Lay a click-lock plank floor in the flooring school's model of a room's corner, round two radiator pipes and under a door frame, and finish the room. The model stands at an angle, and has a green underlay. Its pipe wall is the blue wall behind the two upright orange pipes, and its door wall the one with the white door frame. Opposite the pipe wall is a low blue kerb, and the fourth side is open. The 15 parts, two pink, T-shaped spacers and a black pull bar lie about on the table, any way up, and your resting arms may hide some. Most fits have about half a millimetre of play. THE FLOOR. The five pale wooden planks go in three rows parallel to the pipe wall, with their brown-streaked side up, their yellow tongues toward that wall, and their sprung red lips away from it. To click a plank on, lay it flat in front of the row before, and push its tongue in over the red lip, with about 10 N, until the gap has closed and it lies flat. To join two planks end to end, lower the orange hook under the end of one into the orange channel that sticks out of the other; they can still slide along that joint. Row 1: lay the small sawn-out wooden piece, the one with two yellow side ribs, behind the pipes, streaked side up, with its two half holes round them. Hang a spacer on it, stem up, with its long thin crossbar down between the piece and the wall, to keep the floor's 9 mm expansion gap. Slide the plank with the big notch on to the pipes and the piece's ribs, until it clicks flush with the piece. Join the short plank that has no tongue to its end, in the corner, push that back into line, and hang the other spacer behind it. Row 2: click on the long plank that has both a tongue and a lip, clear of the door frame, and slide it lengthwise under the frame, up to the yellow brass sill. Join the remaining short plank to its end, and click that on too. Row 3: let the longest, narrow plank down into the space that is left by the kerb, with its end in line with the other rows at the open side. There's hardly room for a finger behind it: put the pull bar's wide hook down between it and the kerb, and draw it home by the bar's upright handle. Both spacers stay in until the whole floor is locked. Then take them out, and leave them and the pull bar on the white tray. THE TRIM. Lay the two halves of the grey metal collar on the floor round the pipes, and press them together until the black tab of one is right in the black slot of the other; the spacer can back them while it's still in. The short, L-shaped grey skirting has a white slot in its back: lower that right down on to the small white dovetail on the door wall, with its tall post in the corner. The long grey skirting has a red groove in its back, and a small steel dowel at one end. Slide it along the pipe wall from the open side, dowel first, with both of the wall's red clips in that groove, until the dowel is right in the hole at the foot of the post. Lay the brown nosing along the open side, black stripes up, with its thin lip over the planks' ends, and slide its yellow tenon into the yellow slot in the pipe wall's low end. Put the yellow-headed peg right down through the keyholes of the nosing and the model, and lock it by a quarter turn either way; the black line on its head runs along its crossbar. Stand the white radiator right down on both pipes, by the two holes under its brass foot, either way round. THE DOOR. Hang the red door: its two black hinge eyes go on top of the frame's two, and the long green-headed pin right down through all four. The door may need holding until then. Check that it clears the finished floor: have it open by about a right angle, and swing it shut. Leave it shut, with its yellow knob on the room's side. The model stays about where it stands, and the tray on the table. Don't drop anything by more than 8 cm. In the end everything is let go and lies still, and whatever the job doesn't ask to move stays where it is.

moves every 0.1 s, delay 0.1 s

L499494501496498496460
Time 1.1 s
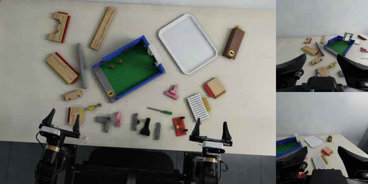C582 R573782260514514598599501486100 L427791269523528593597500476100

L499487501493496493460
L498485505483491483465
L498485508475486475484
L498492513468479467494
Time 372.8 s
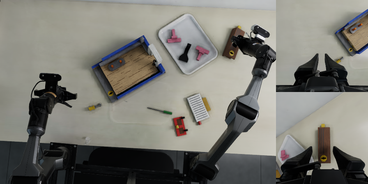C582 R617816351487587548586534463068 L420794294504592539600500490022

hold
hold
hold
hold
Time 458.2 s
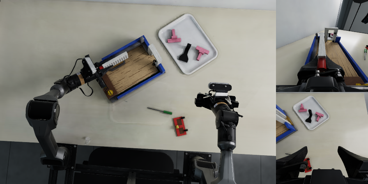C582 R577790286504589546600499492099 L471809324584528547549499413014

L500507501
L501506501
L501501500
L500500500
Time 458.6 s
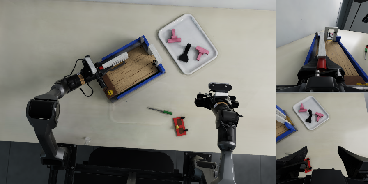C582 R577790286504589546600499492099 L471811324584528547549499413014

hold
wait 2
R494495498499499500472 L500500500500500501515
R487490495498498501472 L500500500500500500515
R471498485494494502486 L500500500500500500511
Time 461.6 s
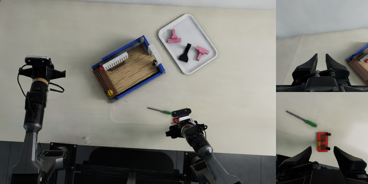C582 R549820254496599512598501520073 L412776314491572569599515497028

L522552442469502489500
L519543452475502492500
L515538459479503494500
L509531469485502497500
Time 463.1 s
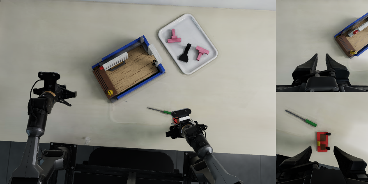C582 R549820253497599512598501521073 L421792296505590543600499491028

L497510491495500502500
L497510491495500502500
L497510491495500501500
L496510491495500502500
L496510491495500502500
R500508501 L496510491495500502500
R500515502 L496510491495500502500
R500518503 L496510491495500502500
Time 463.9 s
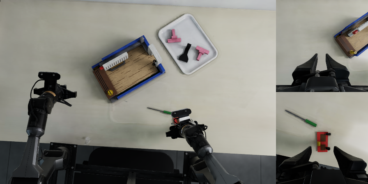C582 R549822254497599512598501521073 L421792296505590543600499491028

R500517503 L496510491495500502500
R500512502 L496510491495500502500
R500510501 L496510491495500502500
R500510501 L497508492496500501500
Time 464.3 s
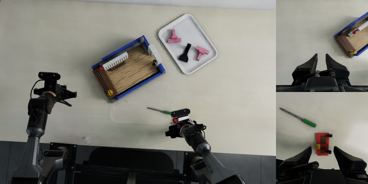C582 R549826254496599512598501521073 L421792295505590543600499491028

R500511501 L497506494497500501500
R500512501 L498504497
R500511501 L498502498
R501509500 L498502499
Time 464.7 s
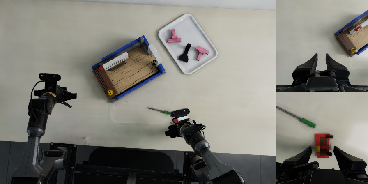C582 R549829255496599512598501521073 L421794294505591541600499491028

R501506500 L498502499
R501504500 L498502499
R501503500 L498502499
R501503499 L498502499
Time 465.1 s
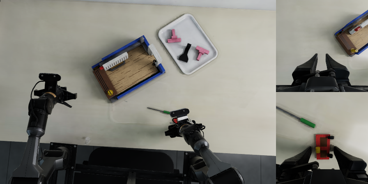C582 R549830255496599513598501521073 L421794294505591541600499491028

R501503499 L498502499
R501503499 L499502499
R501503499 L499502499
R501503499
R500502500
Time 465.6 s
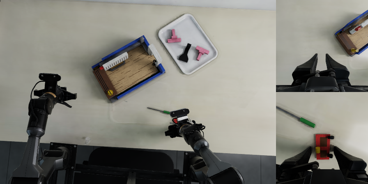C582 R549830254497599512598501521073 L421794294504591540600499491028

hold
hold
hold
R500500501500500500460
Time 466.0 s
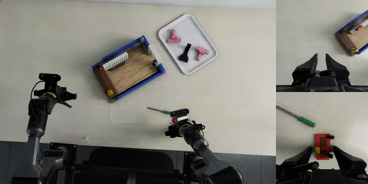C582 R549830254497599512598501521073 L420794294504591540600499491028

R500500501500500500460
R500500500500500500460
R500500500500500500460
R500500500500501500460
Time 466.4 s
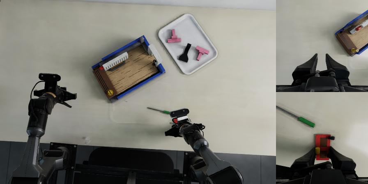C582 R549830254497599512598501521042 L420794294504591540600499491028

R500500500500500500460
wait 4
R499492500 L505490503501502499493
R499484500 L510480507502504498493
R498473506502500501490 L528466516507511496500
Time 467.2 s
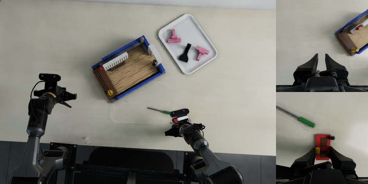C582 R549829254497599512598501521042 L421793294505592539599499490022

R497466513505499501490 L545455524511517493500
R490462533514497504490 L562450527515523490500
R485460549522494506490 L571448527517525489500
R480456563530492508490 L576447522518526488500
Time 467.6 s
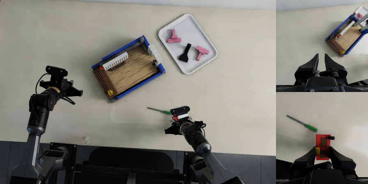C582 R547820261494597521597501523042 L437779301521585547594494468021

R476452571535491509490 L579446520519526488500
R474446573538490509490 L580444516521526487500
R473441572539489509490 L580444512521525486500
R471436566540489509490 L580444507521523485500
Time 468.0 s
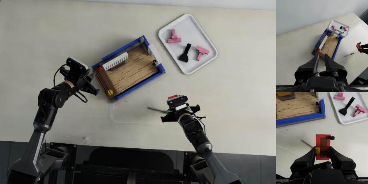C582 R539806283481582554594499534042 L462765306547572552579492440021

R470433561541488509490 L579444503521522485500
R469428555540488510490 L573448500520519486500
R468424550540486509490 L567453498518516486500
R467420541539486510490 L557463499514512488500
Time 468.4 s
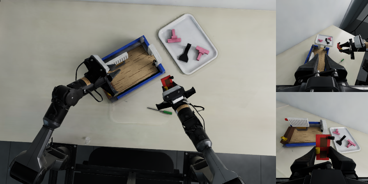C582 R531790299468555577590491544042 L484753306566556550563495423021

R467419534540486511490 L549471500512509489500
R471425525538487510490 L535481502508505492500
R474430518536488509490 L525487504506502494500
R477443512531490508490 L514489504504500496500
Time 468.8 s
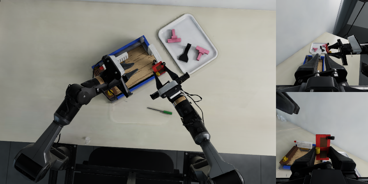C582 R519766311449513585583480553042 L499749306575545548554499416021

R480453510526492507490 L508488503503500496500
R485469509519496505490 L504486501503500496500
R489480509513498503490 L503486501503500496500
R495486506508500503490 L503486501503499496500
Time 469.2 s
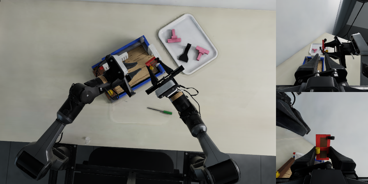C582 R513758314443493582580473554042 L500749307576545547553499415021

R498487504505500503490 L503487501502499497500
R500486502504500502490 L502487501502499497500
R501487502504501502490 L502488501502499497500
R500487502503501502490 L502488501502499497500
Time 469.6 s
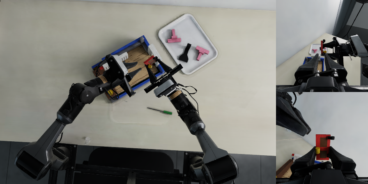C582 R512758315442491581580473554042 L501748307576544548554499416021

R500488501503500502490 L502488501502499497500
R501488502503500502490 L502489501502499497500
R501488502503501502490 L502489500502499497500
R500488501503500502490 L502488501502499497500
R500488501503500502490 L502488501502499497500
R500488501503500502490 L502488500502499497500
R500488501503500502490 L502489500502499497500
R500488501503500502490 L502489500502499497500
R500488501503500502490 L502489500502500497500
R499488501503500502490 L502489500502500497500
R499488501503500502490 L502489500502499497500
R500490500503500501490 L503489500502499497500
R500492500 L502489500502499497500
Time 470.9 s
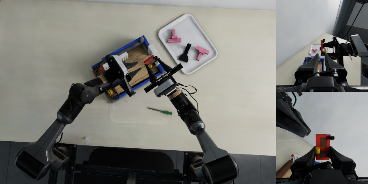C582 R512757315442490581580472553042 L501748307576544548554499416021

R500492500 L502489500502500498500
R500492500 L502489500502500498500
R501492501 L502489500502499498500
R500492500 L502490500502500498500
R500492500 L502489500502500497500
R500492500 L502489500502500497500
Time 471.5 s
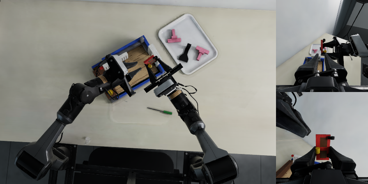C582 R512757315442490581580472553042 L501748307576544548554499416021

R500492500 L503489500502500497500
R500492500 L503489500501500497500
R500492500 L502489500501499497500
R500492500 L502489500501499497500
R500492500 L503489499502500497500
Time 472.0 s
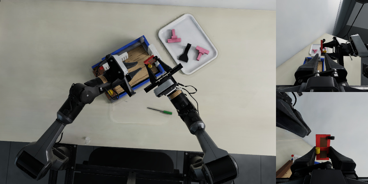C582 R512757315442490581580472553042 L501748307576544548554499416021

R500492500 L502489500502500498500
R500493500 L502489500502500498500
R501494500 L502489500502499497500
R501496500 L502490500502500498500
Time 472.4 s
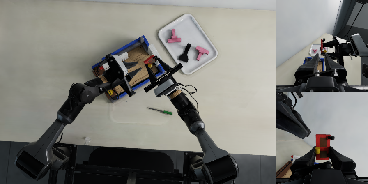C582 R512756315442489581580472553042 L501748307576544548554499416021

R501497500 L502490500502500498500
R500497500 L502490500502500498500
R500497500 L502489500502500497500
R501497500 L502489500502499497500
R501498500 L502490500502499498500
R501498500 L502490500501499497500
R500498500 L508493505
R500498500 L514496509501499499500
R501498500 L517497511
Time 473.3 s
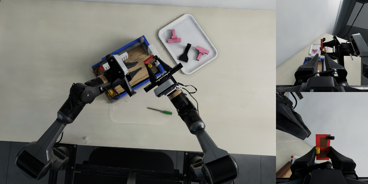C582 R512755315442489581580472553042 L502749308576544548554499416021

R501498500 L513495508
L510493507502498498500
L510491507502498497500
L510491507502499497500
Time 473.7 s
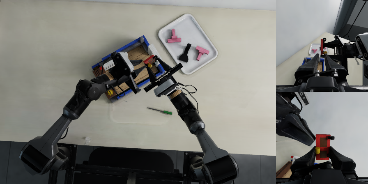C582 R512755315442489581580472553042 L506752310575546548554499416021

L508490505503499497500
L507490504503499497500
L509489504503499497500
L510490505503500497500
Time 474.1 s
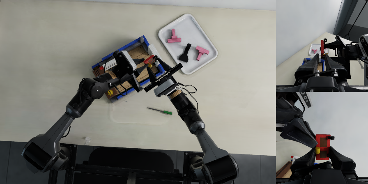C582 R512755315442489581580472553042 L507753311575546548555499416021

L509490505502500497500
L506489504502499497500
L505489502502499497500
L504490501502499497500
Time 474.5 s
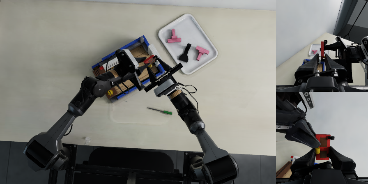C582 R512755315442489581580472553042 L509753313575546548555499416021

L504490501502499497500
L503490501502500497500
L503490501502500498500
L503491501502499498500
